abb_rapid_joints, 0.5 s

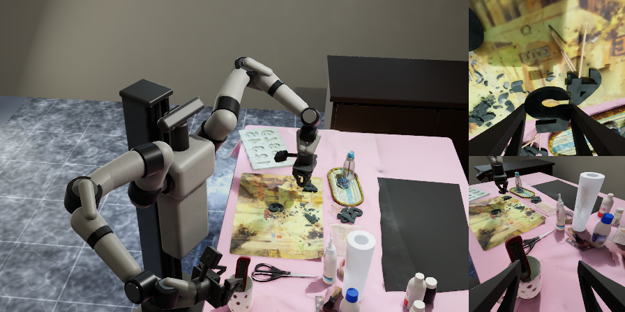R joints -70 92 -75 -96 77 -23 -79, 421 -270 234, 18 95 -27, 98 -19 1, 57. L joints -58 110 -61 -124 -47 -61 -40, 277 377 80, -1 6 -100, -25 97 6, 44. Torso joints 440. Base. Camera 1006 -1073 1285, -48 67 -56, 81 58 0
T_ROB_R: MoveAbsJ [-69.7,92.0,-75.5,-96.3,76.9,-22.6,-79.5], vmax, fine, tool0;
T_ROB_R: g_MoveTo 57.2;
T_ROB_L: MoveAbsJ [-58.2,110.0,-60.8,-123.9,-47.1,-61.3,-40.4], vmax, fine, tool0;
T_ROB_L: g_MoveTo 44.0;
Set_torso [440.0];
Set_base [0.0,0.0,0.0];

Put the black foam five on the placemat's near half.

T_ROB_R: g_MoveTo 57.6;
T_ROB_L: MoveAbsJ [-59.1,109.5,-61.6,-124.0,-47.2,-60.5,-41.2], vmax, fine, tool0;
T_ROB_L: g_MoveTo 37.6;
